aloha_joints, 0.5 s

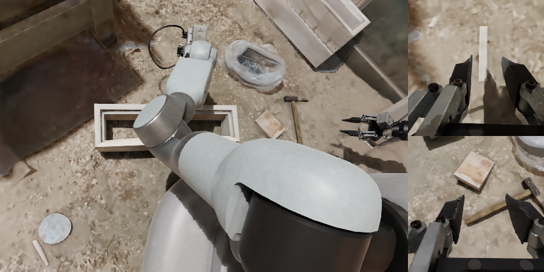R joints -42 33 -2 63 19 15 -69, 417 -346 233, 15 70 -70, 98 -21 0, 45. L joints 32 -72 5 -47 -52 23 -22, 637 279 83, 59 10 -80, 17 -98 0, 31. Camera -17 368 991, 32 -22 -92, 14 -95 28
[0.554, -1.255, 0.079, -0.819, -0.903, 0.407, -0.376, 0.33, -0.739, 0.573, -0.039, 1.102, 0.332, 0.265, -1.203, 0.49]

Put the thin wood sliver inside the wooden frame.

[0.435, -1.400, 0.139, -0.348, -0.837, 0.148, -0.183, 0.35, -0.739, 0.573, -0.039, 1.102, 0.332, 0.265, -1.203, 0.49]
